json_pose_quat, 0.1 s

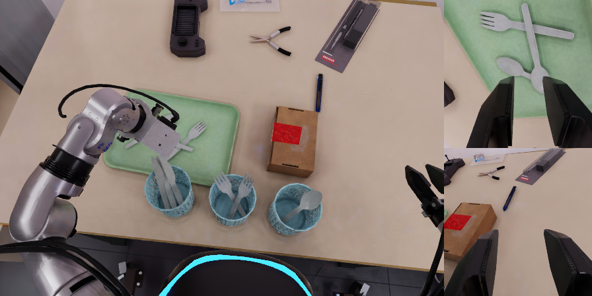R 297 -310 182, 90 30 -33, 24 -95 -20, 40. L 348 185 117, 28 -16 -95, -82 47 -32, 25. Camera 96 15 669, 38 5 -92, 12 -99 0
{"right": {"position": [0.297, -0.310, 0.182], "rotation": [0.152, -0.813, -0.044, -0.560], "gripper": 0.040}, "left": {"position": [0.348, 0.185, 0.117], "rotation": [0.083, -0.497, 0.853, -0.140], "gripper": 0.025}}

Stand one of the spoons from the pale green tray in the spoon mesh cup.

{"right": {"position": [0.298, -0.309, 0.182]}, "left": {"position": [0.364, 0.187, 0.096], "rotation": [0.042, -0.565, 0.817, -0.112], "gripper": 0.026}}
